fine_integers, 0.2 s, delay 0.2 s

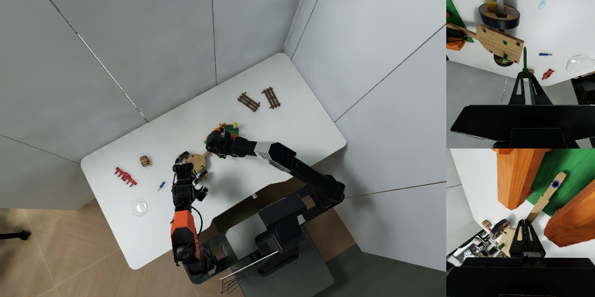R 428 61 49, 36 40 -84, -66 -53 -54, 0. L 341 232 164, 36 6 -93, -44 89 -11, 11. Camera 119 148 1462, 20 -10 -98, -46 -89 0
42755,6143,4942,-23423,10912,-2230,0,34106,23211,16393,-6592,26858,-389,1055

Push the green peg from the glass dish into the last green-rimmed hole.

42647,5976,4733,-23511,10933,-2176,0,35103,19854,15735,-4561,25240,-62,0
